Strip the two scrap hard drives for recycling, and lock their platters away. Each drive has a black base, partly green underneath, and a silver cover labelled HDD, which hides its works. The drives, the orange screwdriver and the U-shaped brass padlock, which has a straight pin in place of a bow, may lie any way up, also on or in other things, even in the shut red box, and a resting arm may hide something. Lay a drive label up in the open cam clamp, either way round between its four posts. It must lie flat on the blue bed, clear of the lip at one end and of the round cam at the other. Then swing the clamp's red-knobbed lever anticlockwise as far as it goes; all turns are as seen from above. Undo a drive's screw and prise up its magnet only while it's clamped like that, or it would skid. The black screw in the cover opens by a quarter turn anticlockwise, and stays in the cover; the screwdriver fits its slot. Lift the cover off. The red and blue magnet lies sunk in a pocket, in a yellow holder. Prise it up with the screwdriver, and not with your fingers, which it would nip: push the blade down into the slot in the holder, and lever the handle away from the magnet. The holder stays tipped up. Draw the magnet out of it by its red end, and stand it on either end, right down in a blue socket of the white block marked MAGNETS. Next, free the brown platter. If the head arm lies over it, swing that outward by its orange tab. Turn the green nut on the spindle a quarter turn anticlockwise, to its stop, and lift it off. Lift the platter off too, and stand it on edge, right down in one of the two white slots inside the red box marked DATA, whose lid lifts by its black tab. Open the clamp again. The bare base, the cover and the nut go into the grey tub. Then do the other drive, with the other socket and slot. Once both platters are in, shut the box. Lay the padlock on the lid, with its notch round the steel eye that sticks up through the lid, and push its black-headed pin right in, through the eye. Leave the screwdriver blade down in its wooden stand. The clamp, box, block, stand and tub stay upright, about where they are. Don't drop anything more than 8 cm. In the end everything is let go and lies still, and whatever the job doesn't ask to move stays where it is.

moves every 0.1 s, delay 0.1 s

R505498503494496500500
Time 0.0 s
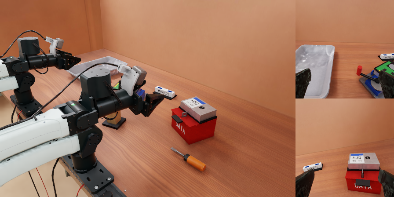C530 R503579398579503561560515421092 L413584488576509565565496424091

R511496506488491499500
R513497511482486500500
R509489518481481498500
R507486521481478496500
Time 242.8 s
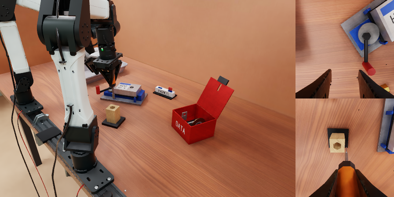C530 R464589432504600504542494591024 L433601487520598508565494424035

R508500518501521503490 L465513528503485504500
R508500521501523504490 L463518529502484504500
R508501519501520504490 L464520525501485505500
R508502519501523504490 L471517512499490506500
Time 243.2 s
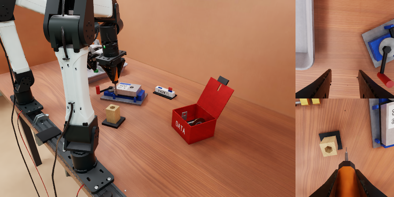C530 R466588438504600506559493581024 L427602498521597514576493435035

R509501522501525504490 L479514502499495507500
R510500526502528504490 L482514499499496507500
R511502527501530505490 L482513499500496507500
R511502526501531505490 L482514498500496507500
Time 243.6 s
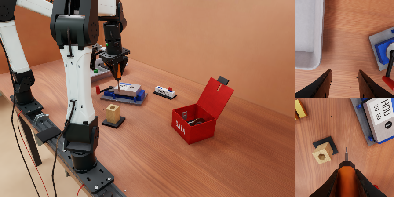C530 R468588444503600507574493567024 L427602498521597514576492436035

R511502527502531505490 L482514499500496507500
R511502526502531505490 L484511500500497506500
R512502526501531505490 L489506502501498504500
R512502526501532505490 L493503501501499503500
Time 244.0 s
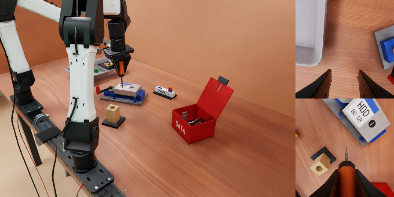C530 R471587452503600509590494544024 L423605497517598513578495437035

R512503527502532505490 L496501500
R512503526502532504490 L498500500
R513503526502531504490
R514504526501531504490
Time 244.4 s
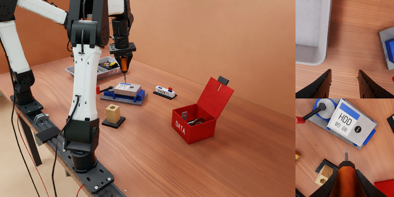C530 R473587460503599510598495517024 L423606498516598514578497438035

R515505525501532504490
R515505526502532504490
R514505525502531504490
R512505517501524503490
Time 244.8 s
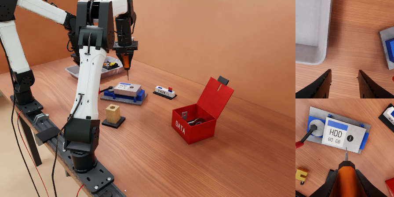C530 R476586469503599512599498487024 L422606498515598514578497438035

R510512510499517503490
R509516505498513502490
R509519503498510502490
R508519503498508501490
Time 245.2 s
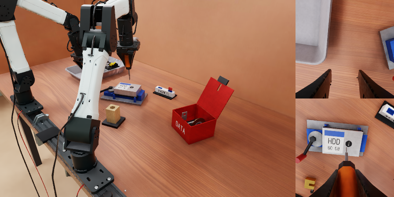C530 R476588471503599512597500478024 L422606497515598514578497438035

R508521501497507501490
R507523498496507502490
R507524499495506502490
R507524498495506502490
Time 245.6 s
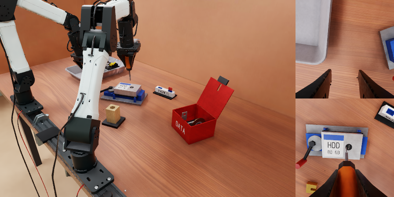C530 R477590472503599512597500474024 L422606497515598514578497438035

R507521499496505501490
R507518498496505501490
R507517498496504501490
R507516498496504501490
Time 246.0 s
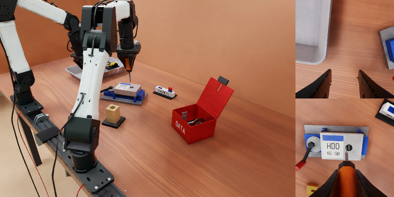C530 R477591472503599512596500472024 L422606498515598514578497438035

R507516498496503501490
R507516498496503501490
R506513498497503501490
R504507498
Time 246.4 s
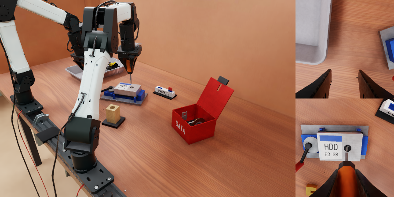C530 R478595472502600509595500470024 L422606497515598514578497438035

R501503499
hold
hold
hold
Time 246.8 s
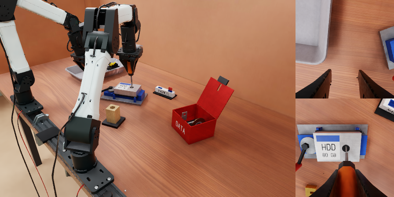C530 R478595471502600508595500469024 L422606498515598514578497438035

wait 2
R498500501
R495501501500499500490
R496501501
R496501501
R496499501
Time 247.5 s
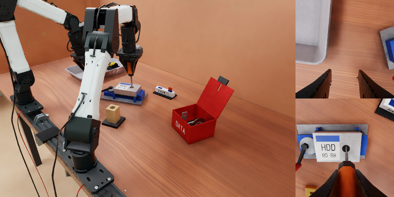C530 R478596471502600508595500469024 L422606497515598514578497438035

R496499501
R497500501
R497500501
R498500501
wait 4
R499499501
hold
hold
R499499501
R499498501
R499498501
R499498501
R500498501
R500498501
R500498501
R500498501
hold
hold
hold
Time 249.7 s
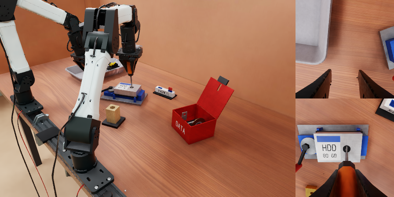C530 R478596472502600508595500469024 L422606497515598514578497438035

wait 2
R500502500
R499505500499500501490
R499508500
R499510500498500501490
R499511500497500501490
R499509500
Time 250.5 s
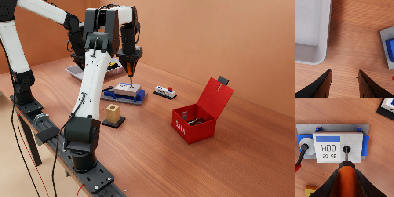C530 R478598472502600506595500469024 L422606497515598514578497438035

R499506500
R499503500
R499503500
R499503500
R499503500
R499503500
R499503499
R499502500
R499503499
R499502499
R499502499
R499502499
R499502499
R499502499
R499502499
R499502499
R499502499
R499502499
R499502499
R499502499499480499490
R499502499499460498490
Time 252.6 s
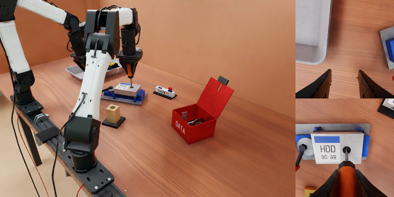C530 R478599472502600506597499476024 L422606497515598514578497438035

R499502499498443496490
R499502499498434496490
R499502499498430495490
R499502500498427495490
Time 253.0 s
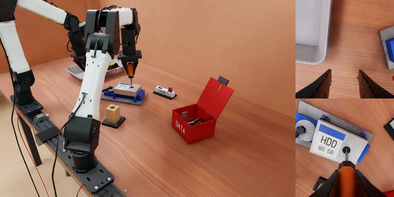C530 R478599472502600505596496526024 L422606497515598514578497438035

R499502499498427495490
R499502499498426495490
R499502499498426495490
R499502499498426495490
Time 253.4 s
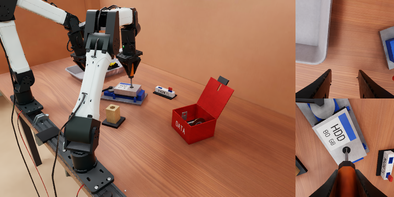C530 R478599472503600506550494586024 L422606497515598514578497438034

R499502499498446497490
R498502499499466498490
R499502499499482499490
R499502499499490500490
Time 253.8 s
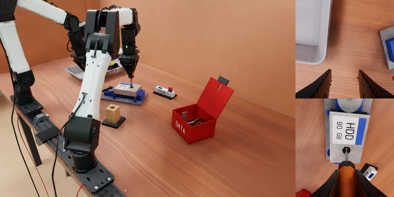C530 R478599472503600506519494598024 L422606497515598514578497438034

R499493499501498500490
R499484499504504499490
R499487499503506499490
R499491499502507500490
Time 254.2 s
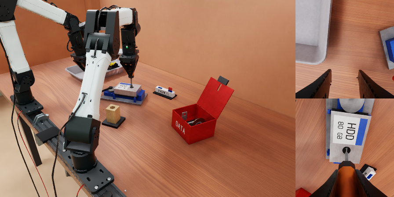C530 R478599472503600506521494598024 L422606497515598514578497438034

R499494499501506500490
R499497499500506500490
R498500498499506500490
R499500499500505500490
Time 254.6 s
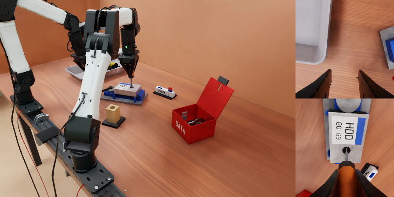C530 R478599472503600506527493596024 L422606497515598514578497438034

R499500499500503500490
R499499498
R499499498
R499499498
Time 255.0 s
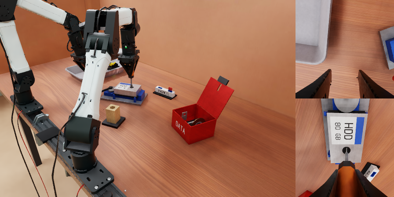C530 R478599472503600506528493596024 L422606497515598514578497438034

R499499498
R499500498
R499500498
R499500498
R499492500501500499490
R500485502504500499490
R503474498504503499490 L514496498501507500540
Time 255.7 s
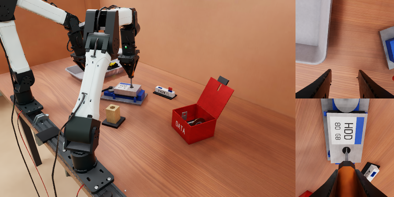C530 R478599472503600506529493596024 L422606497515598514578497438034

R506464493504506500490 L528492495503514500540
R507461494505506499490 L530491497503515500537
R510468483506511500490 L531495495503517501518
R514475472507515500490 L528500493501518503509
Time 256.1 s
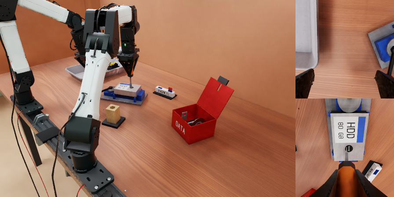C530 R477597468502600504534495594024 L430603495518597514569498427090

R514476465506517500490 L527501491501517503500
R519473461507520499490 L530501491501519503500
R520474461509522499490 L533500489502521503500
R517476467508519499490 L529501492502518503500
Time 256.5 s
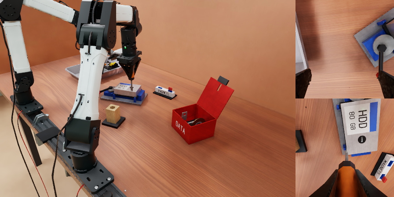C530 R480596458503600506548494588024 L438603492518598511556500417090

R518475466508520499490 L529502490501519503500
R518476464509521499490 L530502490501520504500
R516478468507518499490 L527502491501518503500
R517476468508519498490 L529502490501519503500
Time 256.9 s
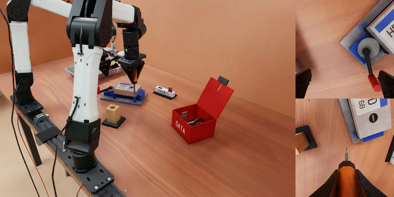C530 R484594446504600509563491577024 L446603488517598509539502408090

R517478466509521498490 L531502489501520503500
R516480468508518499490 L529502490501518502500
R517479467508520498490 L528504489502519503500
R517480465509521498490 L530503488502521503500
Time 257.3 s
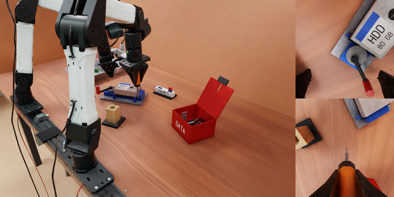C530 R488593435506599513577487562024 L455602485515599507520504402090

R515482469507518499490 L528504490501518502500
R511482482506512498490 L530504488501520503500
R507485493505506498490 L532504487501522504500
R505487495504504498490 L528504490501518502500
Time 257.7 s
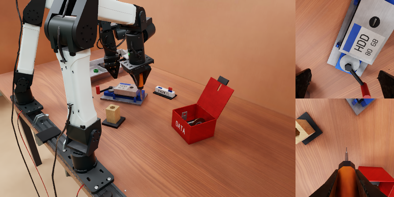C530 R490592430507599514584486553024 L464602481514599505501505400090

R505486496504503498490 L526506489501518502500
R505485496504503498490 L524505490501517503500
R505485497504503498490 L527505489501518502500
R505487497504502498490 L520507491501514502500
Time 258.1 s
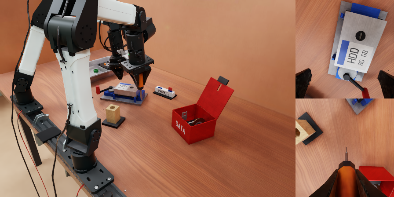C530 R490590429508598516584484551024 L470601478513599504485506401090

R503491498503501498490 L513511493500511502500
R502495499 L509515495500508503500
L508517494500507503500
L508517494500507503500
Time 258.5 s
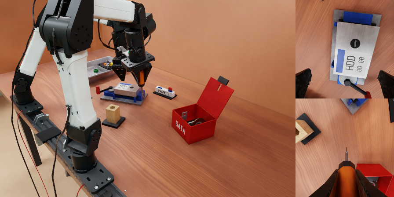C530 R491588429510598518585482550024 L472603477511599503479506402090

L508515494500506503500
L509515495500506503500
L509515495500506503500
L507514496500505502500
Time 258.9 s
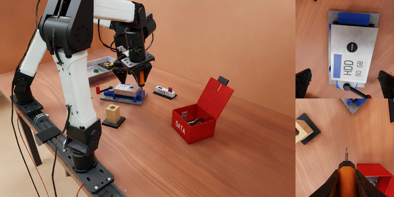C530 R491588429510598518585482550024 L473606476510599503475505403090

L505511497500504502500
L504509497500503502500
L504509497500503502500
L504509498
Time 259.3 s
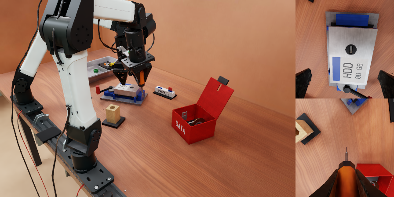C530 R491588429510598518585482550024 L473607476509600503473505404090

L505509498
L503507498
L502503499
hold
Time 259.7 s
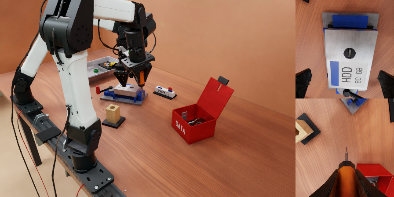C530 R491588429510598518585482550024 L474609475507600502471504404090

hold
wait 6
L498509499500500502500
L497516498499500504500
L495520497499500506500
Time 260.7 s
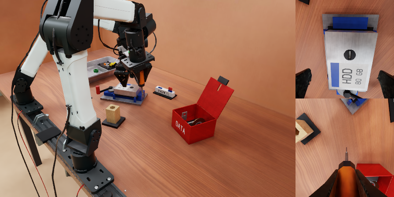C530 R491588429510598518585482550024 L474610475506600502470504405090

L495518497499500505500
L497513498500499503500
L497510499
L497511499500499502500
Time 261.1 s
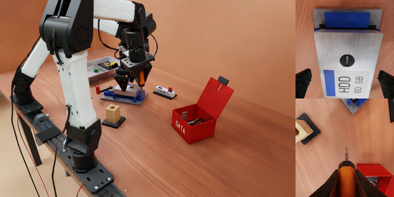C530 R491588429510598518585482550024 L474614474503600501470502405090

L496514499
L495516499499499503500
L494516498499499503500
L494514498499499503500
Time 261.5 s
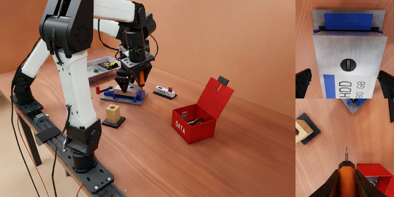C530 R491588429510598518585482550024 L474617475502600501470502405090

L494512498
L494510498
L494508498
L494508498
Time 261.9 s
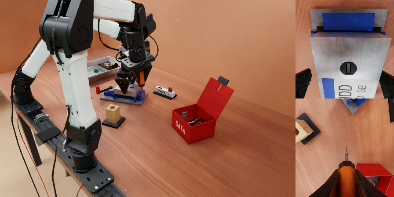C530 R491588429510598518585482550024 L474617475502600501470502405090

L494508498
L495507498
L497504499
L498502500
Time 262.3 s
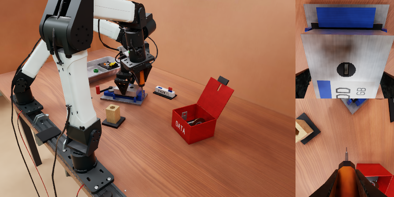C530 R491588429510598518585482550024 L473619474500600501470501405090

hold
L499500500500500500460
L500499500500500500460
L500499500500500500460
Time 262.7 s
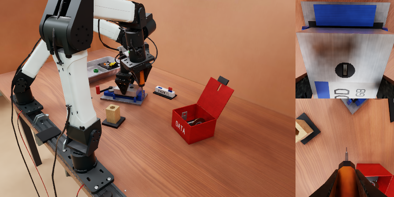C530 R491588429510598518585482550024 L473620474500600501470501405074

L500499500500500500460
L500499500500500500460
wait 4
L504486501501500496490
L507473502502500493490
L508458502502500492490
L510444503502500492490
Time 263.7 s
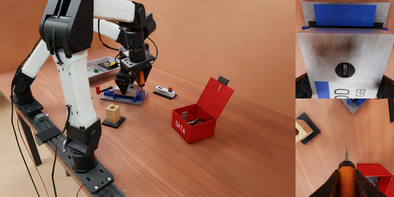C530 R491588429510598518585482550024 L473618474499600501470500404074

L512442504502500491490
L500447511502502492490
L487456519502504494490
L482463520502505496490
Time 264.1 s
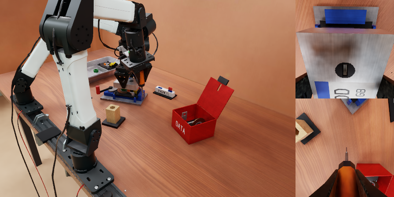C530 R491588429510598518585482550024 L472610475500600501470501405074

R498498513499495500490 L476468528502506496490
R496496526499490499490 L472473531502508496490
R495493536499485498490 L468475534502510497490
R492495526499488498490 L478476525502509496490
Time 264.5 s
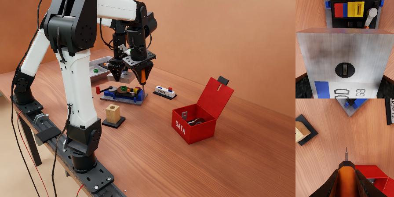C530 R492587435510598518581482555024 L463605483499600501466500406074

R491497524498487499490 L479478524502510496490
R491499526497486499490 L476481525502510496490
R490501532497483499490 L470481531502511496490
R490503522497487499490 L479481525502509495490
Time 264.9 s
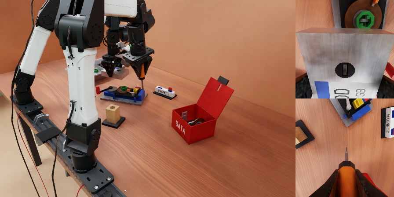C530 R490587444508598517572483567024 L453604492498600500460499408074

R490502522497487499490 L480481525503510495490
R490500525497486499490 L478484526503511495490
R489501532496484499490 L472485531503511495490
R490503522497487500490 L479484525503509495490
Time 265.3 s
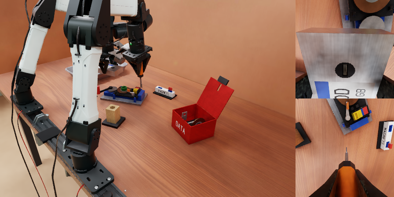C530 R489587450507599515565484575024 L446604499498600501455500411074

R490503522497487500490 L479483525503510495490
R489502524497485499490 L478484526503511496490
R487502532497483499490 L472485531503511496490
R488504523497487500490 L479485524503509496490
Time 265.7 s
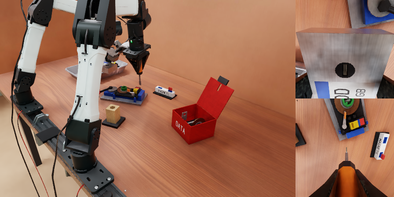C530 R487588459505599513553486584024 L437603508498600500449499414074

R489505522497487500490 L479487523503510496490
R489503523496486500490 L477490525502511496490
R487503530496483499490 L471492531502511497490
R488505523497486499490 L478491524502509497490
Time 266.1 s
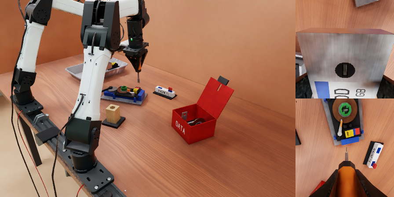C530 R486588467504599510542489590024 L429604517498600500444499417074

R490515515497489500490 L480497522502510497490
R491522508496491500490 L479504523501510498490
R490528507495492501490 L473510527500510499490
R490526506495493501490 L477509521499509499490
